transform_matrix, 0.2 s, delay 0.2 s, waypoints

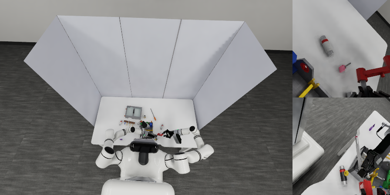R 274 -192 149, 3 70 -72, 69 50 52, 26. L 271 -109 81, 3 -76 -65, -63 -52 57, 10. Camera -82 -11 1504, 50 2 -87, 6 -100 1
right matrix: -0.719 0.695 0.032 0.274 0.514 0.500 0.698 -0.192 0.469 0.518 -0.716 0.149; gripper: 0.026
left matrix: 0.775 -0.632 0.031 0.271 -0.394 -0.521 -0.757 -0.109 0.495 0.574 -0.652 0.081; gripper: 0.010

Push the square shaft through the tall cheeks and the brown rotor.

right matrix: -0.721 0.693 0.031 0.275 0.516 0.506 0.692 -0.166 0.464 0.514 -0.722 0.123; gripper: 0.025
left matrix: 0.775 -0.631 0.029 0.270 -0.393 -0.518 -0.760 -0.109 0.495 0.578 -0.649 0.081; gripper: 0.000
